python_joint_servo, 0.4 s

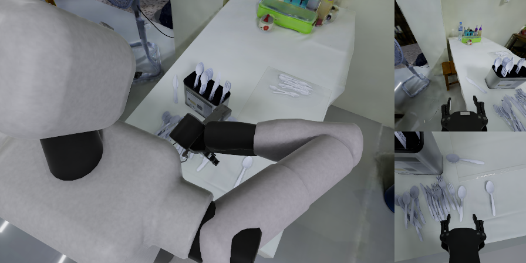R joints 80 31 -113 -124 146 -28 -80, 289 -79 69, 27 -8 -96, -29 -96 0, 70. L joints 8 18 -19 -116 2 53 -43, 465 314 146, 77 -24 -59, -28 -96 3, 70. Camera -64 -215 839, 47 22 -85, 43 -90 0
right.servo_j([1.398, 0.549, -1.968, -2.166, 2.550, -0.493, -1.389])
right.gripper.move(0.070)
left.servo_j([0.139, 0.317, -0.340, -2.018, 0.036, 0.926, -0.743])
left.gripper.move(0.070)

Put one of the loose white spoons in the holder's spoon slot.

right.servo_j([1.397, 0.584, -1.963, -2.074, 2.571, -0.392, -1.327])
right.gripper.move(0.038)
